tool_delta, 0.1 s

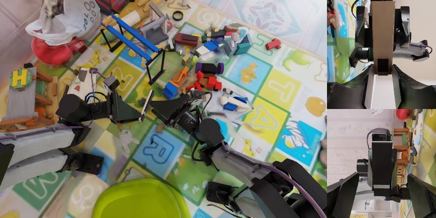R -28 518 152, -74 1 68, 0 100 -1, 80. L -83 517 124, 99 0 16, 0 -100 1, 30. Camera 697, 0 96 27, 100 0 0

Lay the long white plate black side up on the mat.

R502497514500500500499 L500500500500500500490
